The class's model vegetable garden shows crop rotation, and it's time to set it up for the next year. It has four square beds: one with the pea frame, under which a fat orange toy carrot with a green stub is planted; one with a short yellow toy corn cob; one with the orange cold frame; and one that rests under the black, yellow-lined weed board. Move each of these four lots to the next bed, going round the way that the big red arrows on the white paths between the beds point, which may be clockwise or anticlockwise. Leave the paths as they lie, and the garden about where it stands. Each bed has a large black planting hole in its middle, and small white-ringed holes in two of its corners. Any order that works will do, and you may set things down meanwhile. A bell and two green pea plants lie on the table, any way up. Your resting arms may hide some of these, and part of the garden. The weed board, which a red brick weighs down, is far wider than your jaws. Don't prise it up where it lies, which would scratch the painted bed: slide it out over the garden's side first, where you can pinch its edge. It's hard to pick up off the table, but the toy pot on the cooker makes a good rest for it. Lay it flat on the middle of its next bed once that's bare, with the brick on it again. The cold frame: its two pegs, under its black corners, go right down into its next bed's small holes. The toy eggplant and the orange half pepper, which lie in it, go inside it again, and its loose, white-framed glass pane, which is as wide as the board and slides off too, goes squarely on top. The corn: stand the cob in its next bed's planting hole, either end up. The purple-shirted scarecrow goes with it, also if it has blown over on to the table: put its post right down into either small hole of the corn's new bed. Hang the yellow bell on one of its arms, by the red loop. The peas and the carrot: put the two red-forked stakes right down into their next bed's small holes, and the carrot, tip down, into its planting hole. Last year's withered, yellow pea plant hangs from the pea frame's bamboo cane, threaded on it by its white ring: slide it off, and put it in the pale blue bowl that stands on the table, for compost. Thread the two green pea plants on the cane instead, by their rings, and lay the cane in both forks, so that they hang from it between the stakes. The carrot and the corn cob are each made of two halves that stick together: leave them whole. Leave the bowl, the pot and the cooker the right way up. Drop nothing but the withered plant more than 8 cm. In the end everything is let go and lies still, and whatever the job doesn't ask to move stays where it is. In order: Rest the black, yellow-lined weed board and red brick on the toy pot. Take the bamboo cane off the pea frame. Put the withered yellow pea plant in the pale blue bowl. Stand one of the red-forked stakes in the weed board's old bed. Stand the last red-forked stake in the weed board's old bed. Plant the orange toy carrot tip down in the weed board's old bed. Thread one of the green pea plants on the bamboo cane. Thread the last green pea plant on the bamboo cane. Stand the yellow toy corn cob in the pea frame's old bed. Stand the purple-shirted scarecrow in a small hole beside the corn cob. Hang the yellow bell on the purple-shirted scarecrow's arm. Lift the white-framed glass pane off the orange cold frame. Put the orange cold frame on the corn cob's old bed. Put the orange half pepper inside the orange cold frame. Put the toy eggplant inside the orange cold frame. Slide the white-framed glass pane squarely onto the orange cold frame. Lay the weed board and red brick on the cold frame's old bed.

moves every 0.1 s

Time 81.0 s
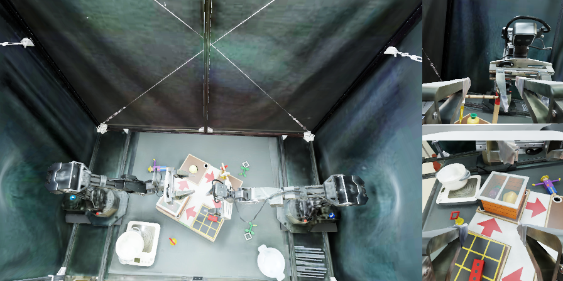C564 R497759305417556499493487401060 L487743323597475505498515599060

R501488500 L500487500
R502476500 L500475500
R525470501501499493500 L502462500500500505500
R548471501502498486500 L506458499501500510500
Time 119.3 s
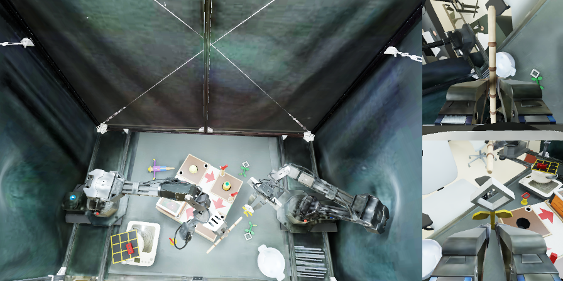C564 R540746295439550438568492427004 L516733271550570448547428449006

R526521493474508467497
R514526468467511455497
R509529450468511448497
R511531446471510446497
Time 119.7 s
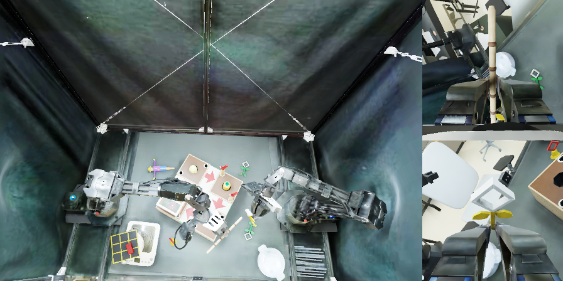C564 R545753284458553427535435433004 L516733271550570448547428449006

R515531446477512444497
R519532447481513442497
R524532447487514441497
R529533449492514440497
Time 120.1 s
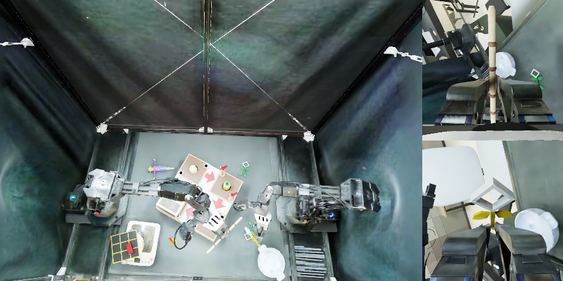C564 R552763265485557419464421451004 L516733271550570448547428449006

R535534451499515441497
R540535453503515441497
R545538458509516443497
R549541462514516444497
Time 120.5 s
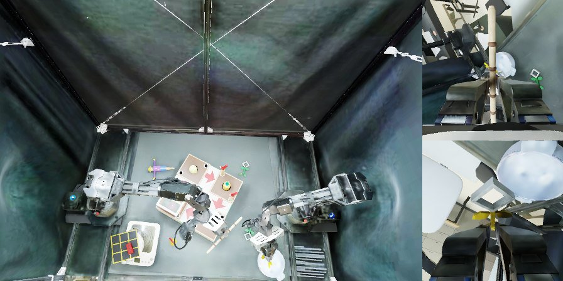C564 R565775248513562423411473463004 L516733271550570448547428449006

R537549476512510462497
R524556488508505479497
R510549498504504491497
R506538501502502496497
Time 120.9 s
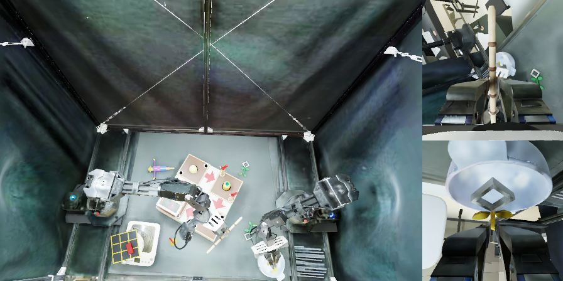C564 R572791243523564427405499469004 L516733271550570448547428449006

R506522502
R506510502
R505504502
R505503502
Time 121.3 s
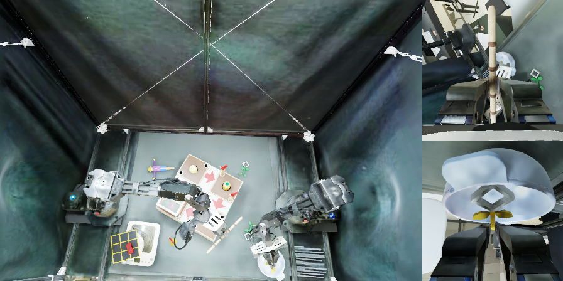C564 R572795243523565427405500470004 L516733271550570448547428449006

R505503502
R506503502
R505502501
R503501501
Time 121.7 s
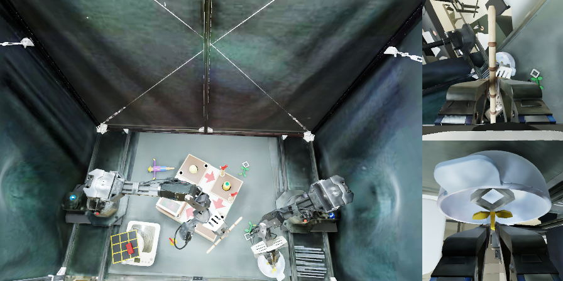C564 R573795243524565427405501469004 L516733271550570448547428449006

hold
hold
hold
hold
R500499500500500500517 L498487500
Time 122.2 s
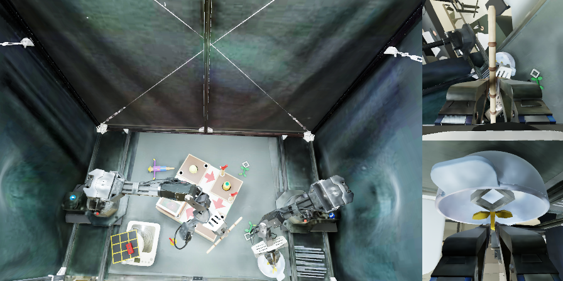C564 R573795244524564428405501469006 L516732271550569448547428449006

R500500500500500500517 L496476500
R500499500500500500512 L472483502504495510495
L449498504508490519495
R498489500500499502500 L430504504511488523495
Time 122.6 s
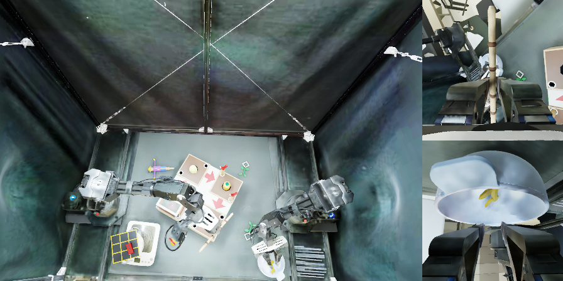C564 R573795244525565428405501469019 L505728273543579456561439450006

R496478501500497503500 L422508502512488525495
R481471509499486514500 L421514505512487527495
R467471517499477525500 L421517507513487527495
R459473527501474529500 L421517507513487527495
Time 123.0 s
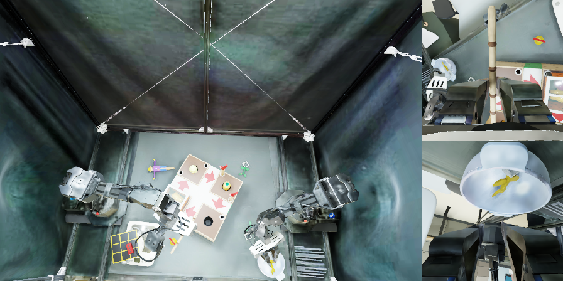C564 R568787248527569432414485451019 L477731275521594474584469456006

R458475532503474529500 L421517507513487528495
R460476537506475526500 L421518507513488528495
R461477540508477524500 L421517507512488528495
R465478544509480521500 L421517507512487529495
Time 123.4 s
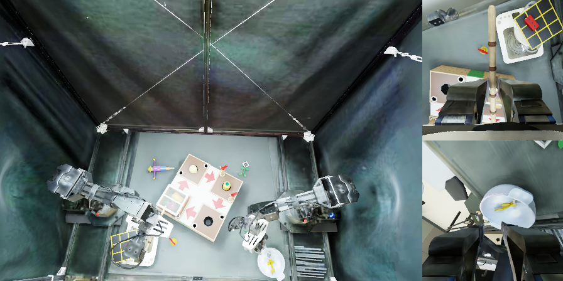C564 R556780260525580445442467426019 L449735277493599489595504470006

R469481547510482518500 L421516506513487529495
R474484550511484515506 L421516506513488529495
R479486553512486512506 L422516505512489529495
R483487555512488509508 L435519505510491524495
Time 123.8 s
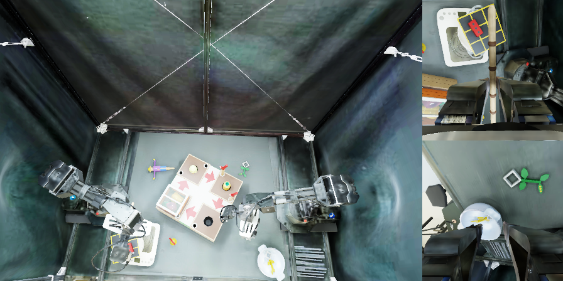C564 R550776278522589461464471412025 L422739280462593500592537489006

R487488556512489507505 L448523504508493520495
R490487556512490505507 L470527503505496513495
R492487556512491504505 L486529501503499507495
R494486556512491502500 L496521500502500504495
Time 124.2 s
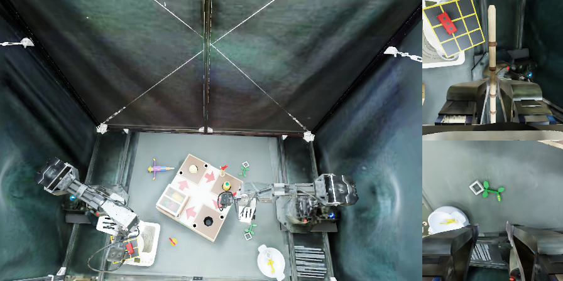C564 R548773297524594477478482404033 L412746281451587501587549496006

R495485557513492501500 L499511501501501503495
R483488551513496505500 L499507501501501503495
R471491546514500510500 L500505501
R456495530512503516500 L499505501
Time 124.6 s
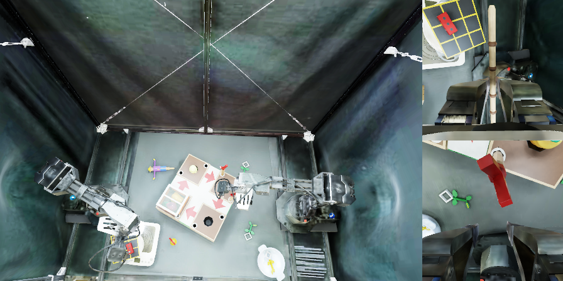C564 R545771312522597490483494402033 L412747281451587501587549497006

R448498517510506519500 L499505501
R453499508507506517500 L500504500
R461498504505505514500 L500502500
R475497501503502509500
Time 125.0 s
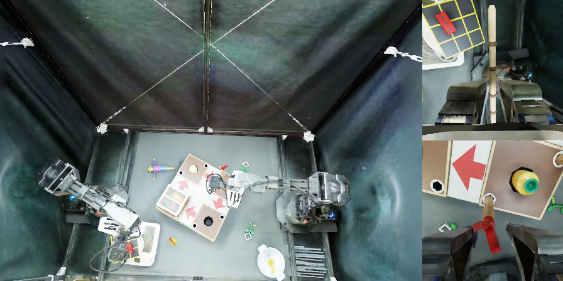C564 R531772316505600499477500403033 L412748281450586502586550496006

R485496501501501506500
R491495501501501504500
R493494501501501503500
R493495501501500503500
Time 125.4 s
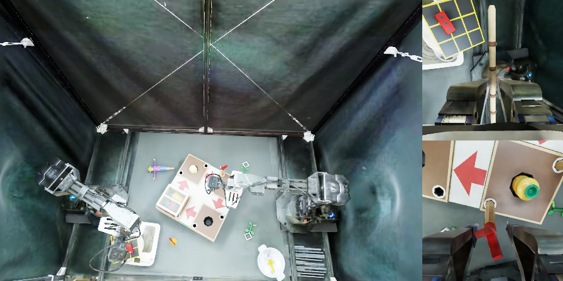C564 R529772316503600499477500403033 L412749281449586502586551496006

R493494501501500503500
R494495500
R496497500
R498498500
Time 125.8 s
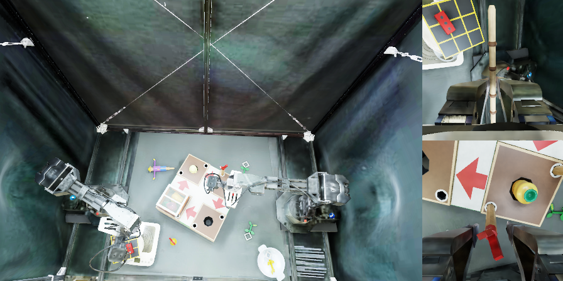C564 R528771316501600500477500403033 L412749281449586502586551496006

hold
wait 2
R501511500
R501521499500500499500
R503527499
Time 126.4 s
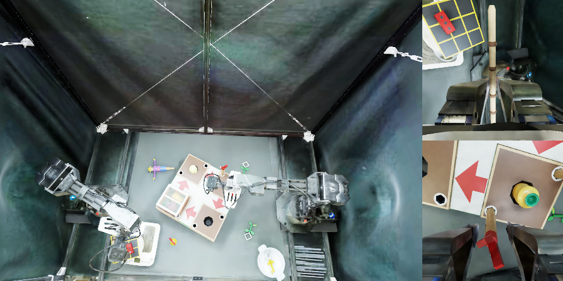C564 R527774316499600500477500403033 L411749281449586502586551496006

R504528499
R503518499500500499500
R503509500
R503504500
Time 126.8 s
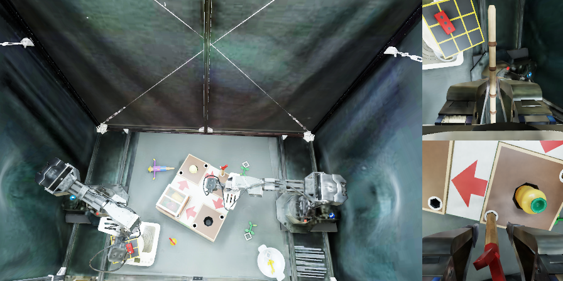C564 R527779316499600500477500403033 L411749281449586502586551496006

R504505500
R504504500
R504504500
R504504500499500499473
R503504500499500499473
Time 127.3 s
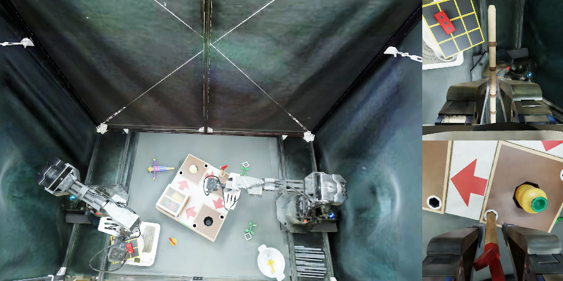C564 R527779316500600500476500403018 L411749281449586503586551496006

R502503500500500499485
R502502501500500500493
R502502501500500500493
R501502501500500499493
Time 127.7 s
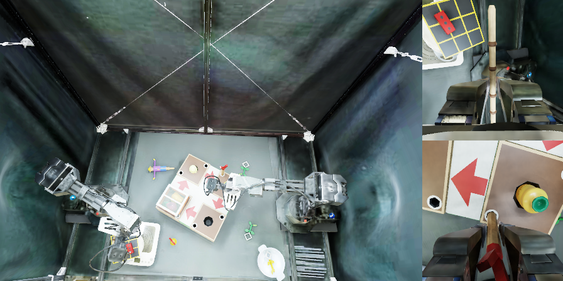C564 R527779316499600500476500403014 L411749281449586503586551496006

hold
R502501500
R502502501
R501502501
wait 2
R501491500
R500481500
R500471501
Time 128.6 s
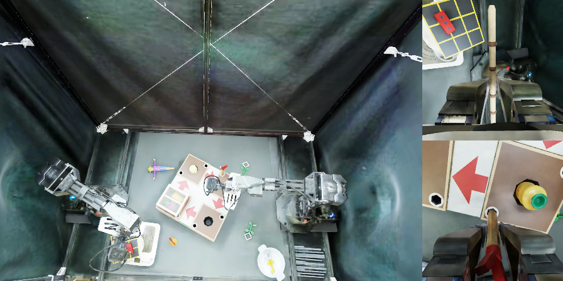C564 R528777316501600500476500403014 L411749281449586503586551496006

R499464501500500502490
R497456497501492503490
R494450493501483503490
R489465482501463503490
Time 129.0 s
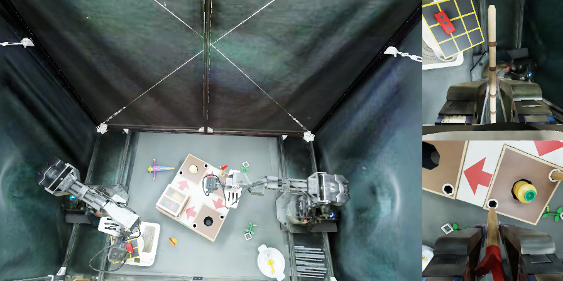C564 R527765315502600500491500400014 L411749281449586503586551496006

R485482473500447503490
R483494468500439502490
R483498468500438502490
R483499468500439502490
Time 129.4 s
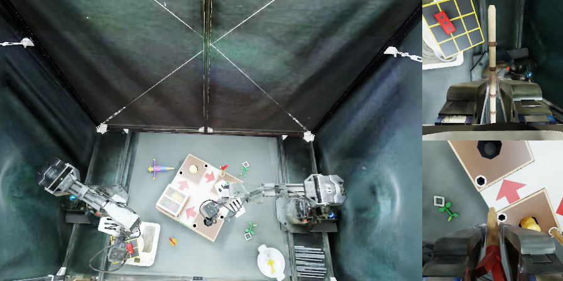C564 R522764305502600500562499422014 L411749281449586503586551496006

R482498467500440502490
R484503472500450502490
R487510476500459502490
R491515486500477502490
